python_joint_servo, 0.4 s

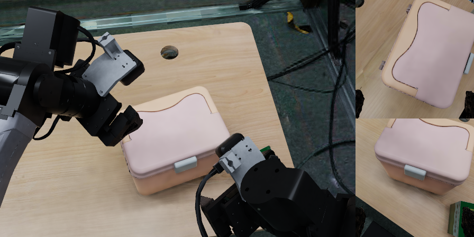R joints 55 72 69 -42 17 16, 242 -50 244, 63 38 -68, 52 -85 1, 93. L joints -20 107 118 -72 21 30, 393 104 267, 30 -48 -82, -83 -55 2, 93. Camera 56 51 802, 49 -7 -87, -14 -99 0
right.servo_j([0.959, 1.258, 1.205, -0.738, 0.296, 0.273])
right.gripper.move(0.093)
left.servo_j([-0.351, 1.873, 2.066, -1.261, 0.362, 0.525])
left.gripper.move(0.093)

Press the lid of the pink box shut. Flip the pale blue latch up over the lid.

right.servo_j([0.959, 1.258, 1.205, -0.739, 0.296, 0.273])
right.gripper.move(0.094)
left.servo_j([-0.346, 1.851, 2.072, -1.246, 0.376, 0.523])
left.gripper.move(0.094)
